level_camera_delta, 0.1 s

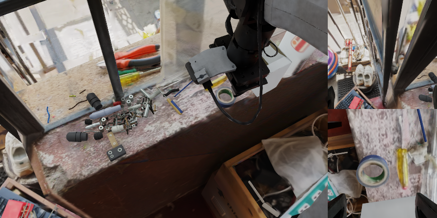R 140 540 342, -4 100 5, -38 -6 92, 69. L -321 314 168, -21 55 81, 97 0 25, 98. Camera 616, 0 89 45, 100 0 0

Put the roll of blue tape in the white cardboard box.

R500518500499487497499
